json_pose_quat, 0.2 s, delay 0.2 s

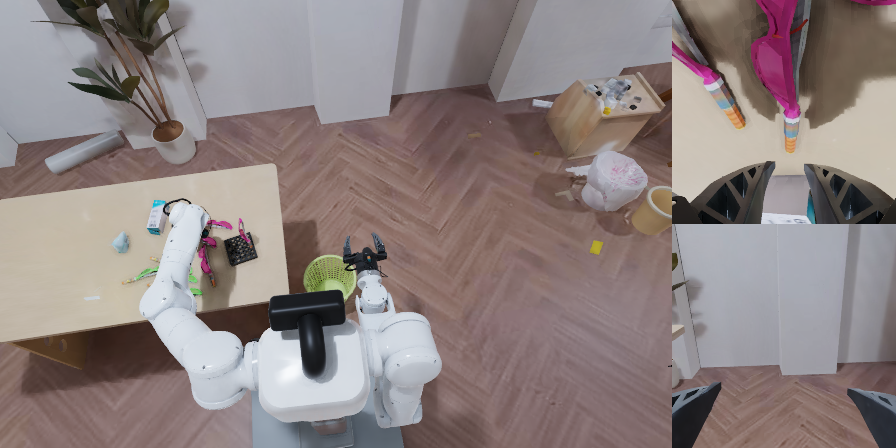R 478 -179 75, 99 3 -13, 2 -100 -4, 85. L 593 470 57, 36 42 -83, -89 43 -17, 26. Camera -193 -44 1326, 51 -3 -86, -10 -99 -2
{"right": {"position": [0.478, -0.179, 0.075], "rotation": [0.022, -0.753, 0.004, -0.658], "gripper": 0.085}, "left": {"position": [0.593, 0.470, 0.057], "rotation": [0.278, -0.530, 0.797, 0.081], "gripper": 0.026}}

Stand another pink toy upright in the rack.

{"left": {"position": [0.596, 0.468, 0.052], "rotation": [0.290, -0.511, 0.803, 0.099], "gripper": 0.027}}
